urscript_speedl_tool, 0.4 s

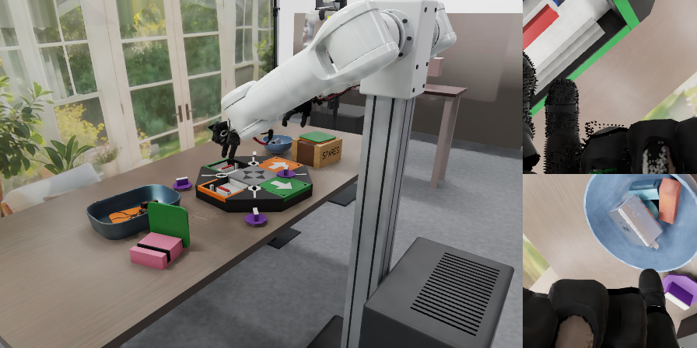R 134 414 1553, 0 100 1, 99 0 -13, 50, tips -22 -124 198, -6 -174 197, 0 -131 118, 8 -123 102, 20 -127 101. L -120 472 1320, 1 100 0, -72 1 69, 19, tips -25 146 188, -11 161 180, -19 132 96, -3 134 89, 8 132 78. Camera 550, 0 38 92, 100 0 0

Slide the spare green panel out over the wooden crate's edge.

speedl(in_tool([-0.063, 0.123, -0.035, -0.01, 0.01, -0.03]), a=5) # right
rq_move(106) # right
set_thumb([0.000, 0.000, 0.000]) # right
set_index([0.000, 0.000, 0.000]) # right
set_middle([0.000, 0.000, 0.000]) # right
set_ring([0.000, 0.000, 0.000]) # right
set_little([0.000, 0.000, 0.000]) # right
speedl(in_tool([0.000, 0.000, 0.000, 0.00, 0.00, 0.00]), a=5) # left
rq_move(199) # left
set_thumb([0.000, 0.000, 0.000]) # left
set_index([0.000, 0.000, 0.000]) # left
set_middle([0.000, 0.000, 0.000]) # left
set_ring([0.000, 0.000, 0.000]) # left
set_little([0.000, 0.000, 0.000]) # left
